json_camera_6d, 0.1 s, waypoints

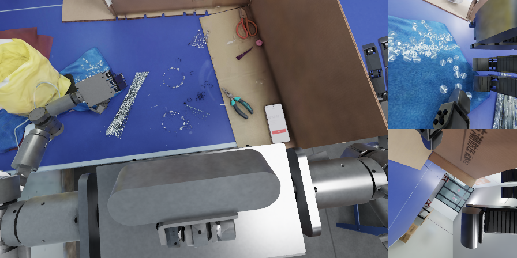R 470 -158 601, -12 -86 50, 3 50 87, 124, tips -60 -28 152, -103 -170 146, -79 -190 142, -5 -90 64. L -342 -176 936, -14 -14 98, 63 -78 -2, 20, tips -57 93 118, -57 116 114, -33 139 122, -11 105 33. Camera 910, 0 -17 -99
{"right": {"position": [0.470, -0.158, 0.601], "rotation": [0.992, -0.119, 0.031, 0.032, 0.495, 0.868], "gripper": 0.124, "thumb": [-0.060, -0.028, 0.152], "index": [-0.103, -0.170, 0.146], "middle": [-0.079, -0.190, 0.142], "ring": [-0.005, -0.090, 0.064]}, "left": {"position": [-0.342, -0.176, 0.936], "rotation": [-0.763, -0.615, -0.196, 0.631, -0.775, -0.023], "gripper": 0.020, "thumb": [-0.057, 0.093, 0.118], "index": [-0.057, 0.116, 0.114], "middle": [-0.033, 0.139, 0.122], "ring": [-0.011, 0.105, 0.033]}}

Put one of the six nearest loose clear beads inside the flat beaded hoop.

{"right": {"position": [0.470, -0.158, 0.601], "rotation": [0.992, -0.120, 0.032, 0.032, 0.495, 0.869], "gripper": 0.124, "thumb": [-0.060, -0.028, 0.152], "index": [-0.103, -0.169, 0.146], "middle": [-0.079, -0.190, 0.142], "ring": [-0.005, -0.090, 0.064]}, "left": {"position": [-0.341, -0.175, 0.936], "rotation": [-0.760, -0.620, -0.197, 0.635, -0.772, -0.022], "gripper": 0.017, "thumb": [-0.057, 0.095, 0.115], "index": [-0.056, 0.113, 0.112], "middle": [-0.032, 0.136, 0.121], "ring": [-0.011, 0.105, 0.032]}}
